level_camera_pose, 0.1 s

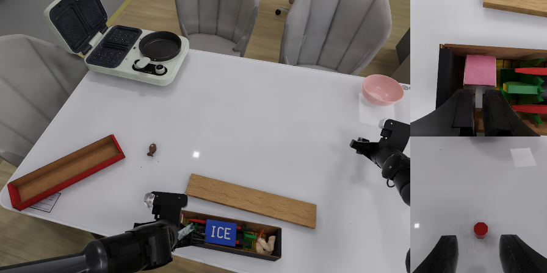R 492 645 399, 29 63 72, 93 0 -37, 33. L -76 628 150, 6 93 36, 98 0 -17, 5. Camera 695, 0 83 55, 100 0 0
R623661350529563572593500463033 L481657288506593536598500483005

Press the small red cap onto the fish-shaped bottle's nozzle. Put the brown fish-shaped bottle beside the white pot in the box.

R623661350529563572593500463034 L481657288506593536598500483020
